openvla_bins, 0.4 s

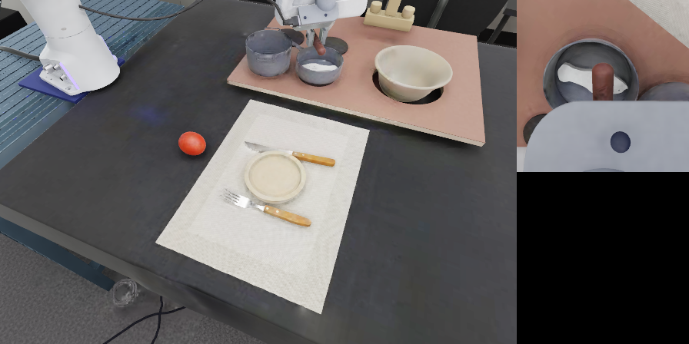R 139 -320 684, 2 57 82, -98 18 -10, 19. Camera 499, -1 -59 -81

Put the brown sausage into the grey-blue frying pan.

128 128 128 128 127 128 2
